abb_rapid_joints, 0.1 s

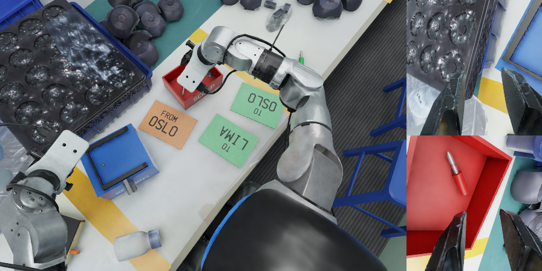R joints -37 -63 20 15 -21 -4 62, 356 -282 88, 49 8 -87, 86 12 50, 29. L joints -90 57 -69 7 -27 30 -45, 410 66 180, 51 -46 -72, -83 -8 -55, 30. Camera 102 10 690, 18 -25 -95, -82 -57 0
T_ROB_R: MoveAbsJ [-37.0,-62.9,20.5,15.5,-20.9,-4.4,62.3], vmax, fine, tool0;
T_ROB_R: g_MoveTo 28.9;
T_ROB_L: MoveAbsJ [-90.1,57.2,-68.8,7.5,-26.8,30.3,-45.3], vmax, fine, tool0;
T_ROB_L: g_MoveTo 29.8;

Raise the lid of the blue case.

T_ROB_R: g_MoveTo 29.8;
T_ROB_L: MoveAbsJ [-91.5,60.1,-72.8,-3.9,-10.5,16.1,-48.5], vmax, fine, tool0;
T_ROB_L: g_MoveTo 30.0;
